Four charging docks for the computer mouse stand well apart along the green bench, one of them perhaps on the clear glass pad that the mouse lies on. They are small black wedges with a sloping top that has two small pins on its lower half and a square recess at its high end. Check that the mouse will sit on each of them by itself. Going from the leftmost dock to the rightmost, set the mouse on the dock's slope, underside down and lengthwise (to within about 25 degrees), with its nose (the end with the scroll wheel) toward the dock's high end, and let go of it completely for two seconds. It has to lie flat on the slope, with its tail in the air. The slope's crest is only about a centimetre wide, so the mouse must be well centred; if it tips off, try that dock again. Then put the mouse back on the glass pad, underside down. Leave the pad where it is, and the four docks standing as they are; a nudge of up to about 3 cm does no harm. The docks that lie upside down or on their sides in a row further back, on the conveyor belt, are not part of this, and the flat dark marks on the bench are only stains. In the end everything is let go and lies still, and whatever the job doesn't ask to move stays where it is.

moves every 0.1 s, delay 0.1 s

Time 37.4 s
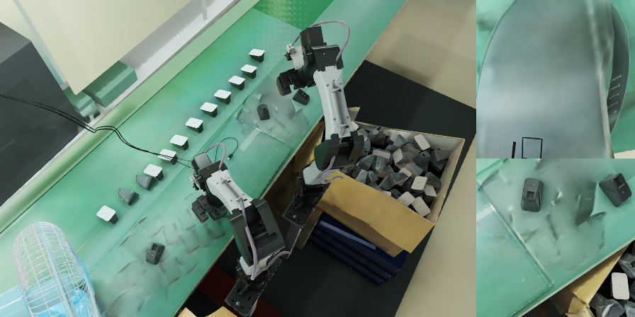C559 R549714447485588545594498535094 L482778367495600500580504559093

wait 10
R492504492499499500500 L499488501
R485508483498498499500 L499475502
R481511477497498499500 L494461504501499501500
R482511477497500499500 L487452507505497503500
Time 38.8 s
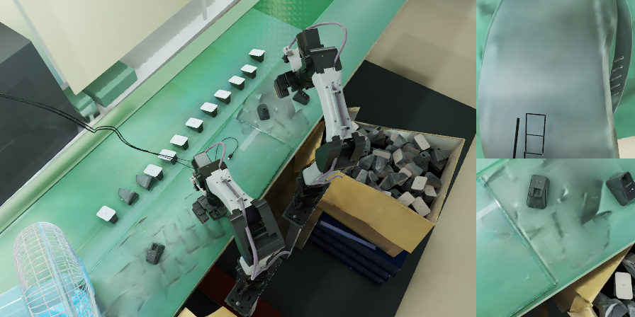C559 R545715444483588544592498539094 L483774365497600496580505559093

R488511481496502499500 L486456507506496504500
R489512481495502499500 L480458501507493505500
R489513481496502498500 L473457496509489506500
R488512481496502498500 L471458494509488506500
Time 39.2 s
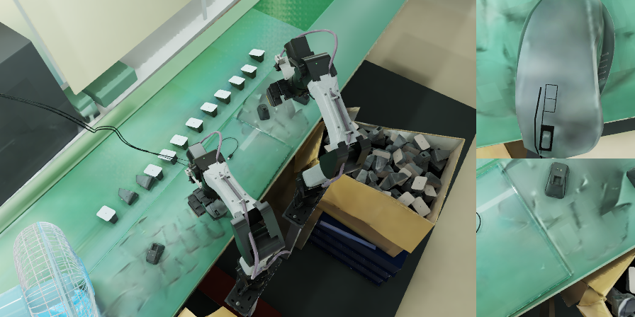C559 R541717439483589542591499541094 L480764367495600498578505563093

R489512481496503498500 L470459491509487507500
R489512481496503498500 L469461488509486507500
R491511483497503498500 L473465488508488507500
R491511483497503498500 L473464485509487508500
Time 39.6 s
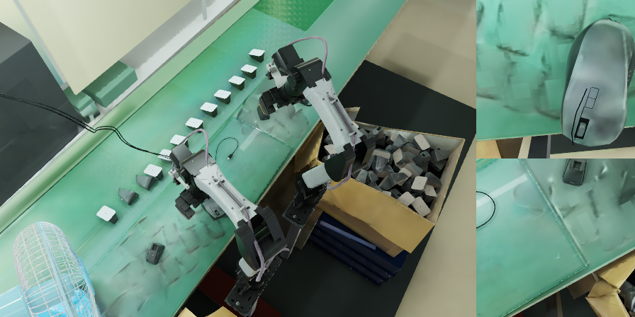C559 R535720432483591538590499543094 L469754363490599504566504575093

R490511482497503498500 L472464482509486508500
R492511484497503498500 L476467483508487507500
R492511484497503498500 L477466481508487508500
R491511483497503498500 L477466478507486508500
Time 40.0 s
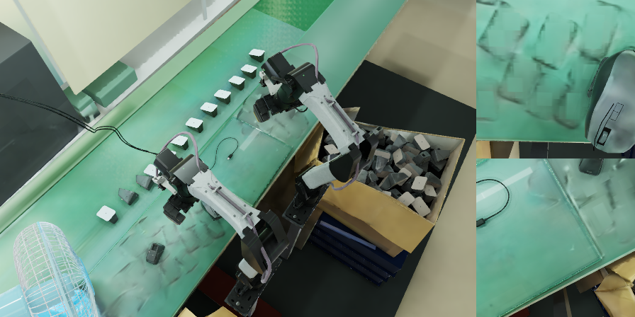C559 R530722427483592536590499544094 L460747358484598507555503583093

R492510485497503498500 L480468480507488508500
R492511484497503498500 L480466477507488508500
R491512483497502497500 L480465473507486509500
R492511485498502497500 L483468476506488509500
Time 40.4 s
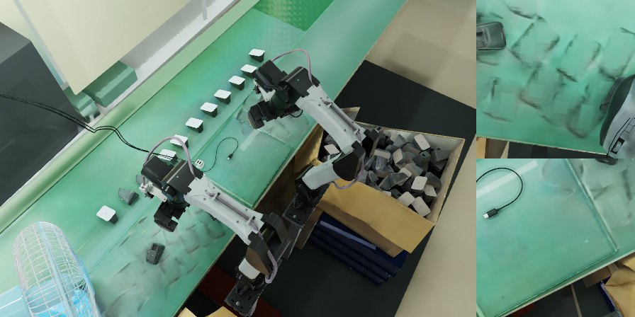C559 R526724422483593533589500546094 L453741352478597508543502590093

R491511485498503497500 L486466475506488509500
R490513484497503497500 L487465471506487509500
R492512486497503496500 L488467474505488509500
R490514484497503496500 L491466473505488510500
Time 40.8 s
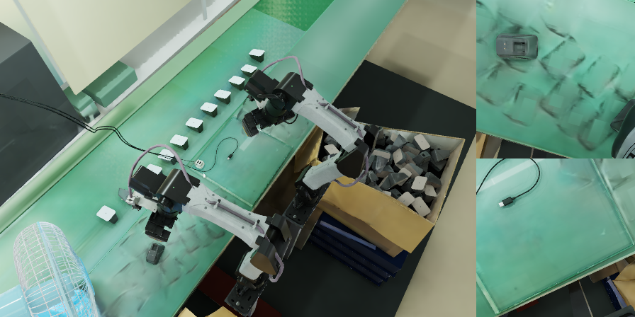C559 R522726417482594531588501547094 L447734344471595508530501596093

R487515482497502496500 L491465470505487510500
R489514485498503496500 L493468472504488509500
R487515483497503496500 L496468473504489510500
R484516479497502495500 L497468471504488510500
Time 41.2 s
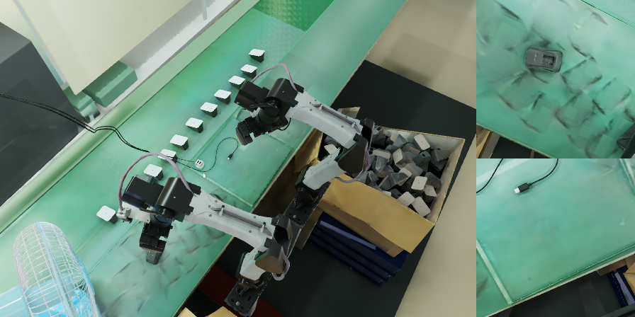C559 R516729410483595527587502549094 L442727334463593506515500599093

R479519473496501495500 L499468471503488510500
R477520471496502495500 L501470475503490509500
R485516481498503496500 L503477484502494507500
R484516481498504497500 L503482491502496506500
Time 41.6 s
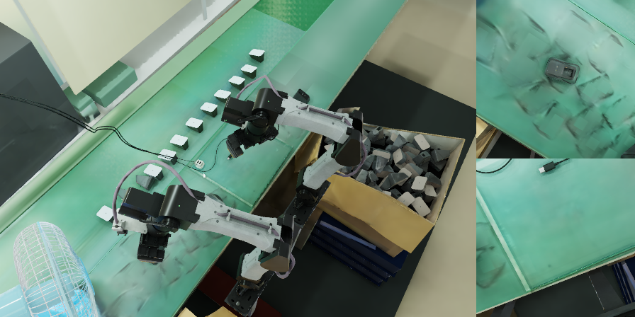C559 R510733402486596522585501552094 L440722327457590503505499600093

R480516477498502497500 L503485496502498505500
R479516477498501497500 L504486496502499504500
R477517476497502497500 L504486497502499504500
R475515473496502498500 L504486497502499504500
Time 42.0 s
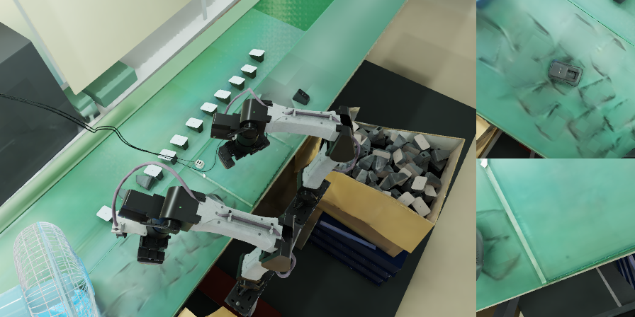C559 R503737394489597520585499553094 L440721326456590503503498600093

R472515470496501499500 L503489499501500504500
R470513467495500500500 L502493499
R469511466495500500500 L501498500
R471510468495500500500
